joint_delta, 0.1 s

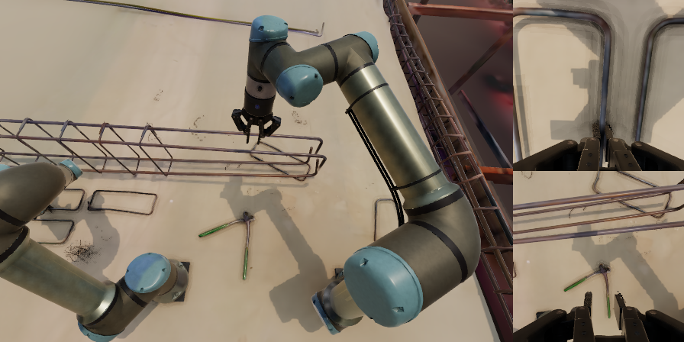R joints 119 -85 68 -70 -81 -144, 348 43 433, -12 10 -99, -12 -99 -8, 28. L joints 140 -63 110 -147 -84 -39, 261 916 15, 1 19 -98, -100 0 -1, 7. Camera -108 21 1030, 50 1 -86, 4 -100 1

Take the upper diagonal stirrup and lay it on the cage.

R500500500500500500501 L500500500500500500496
